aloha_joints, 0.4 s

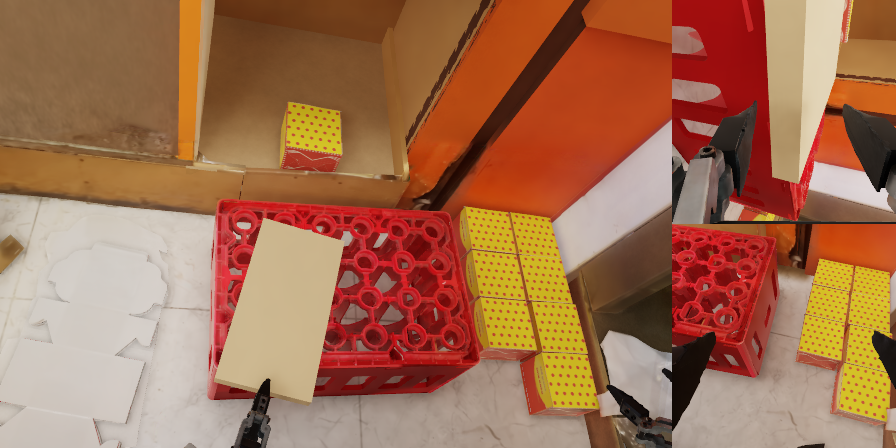R joints -108 82 74 135 11 -34 -47, 289 -342 261, 77 20 -60, 24 -97 0, 92. L joints 99 -64 -4 -102 -104 -16 20, 295 120 79, 91 -26 -32, 31 -9 95, 54. Camera 120 215 863, 50 -22 -84, -3 -97 24
[1.733, -1.114, -0.078, -1.774, -1.807, -0.281, 0.342, 0.59, -1.889, 1.425, 1.294, 2.364, 0.198, -0.596, -0.813, 1.00]

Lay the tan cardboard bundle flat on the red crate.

[1.702, -1.111, -0.076, -1.845, -1.797, -0.297, 0.224, 0.60, -1.889, 1.425, 1.294, 2.364, 0.198, -0.596, -0.813, 1.00]
